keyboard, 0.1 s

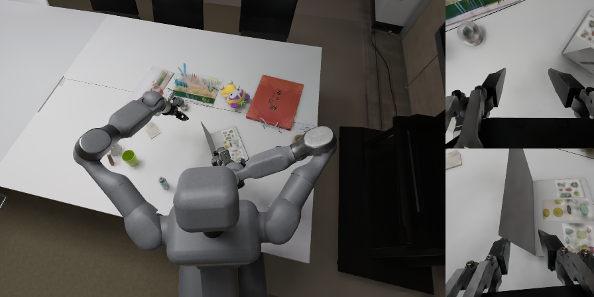R -54 1138 545, -28 74 61, 91 1 42, 40. L -240 1097 786, 29 88 37, 79 0 -62, 59. Camera 1278, -2 88 47, 100 2 0

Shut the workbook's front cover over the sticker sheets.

R> d20 f7 w6 i1 q2 j1 z4
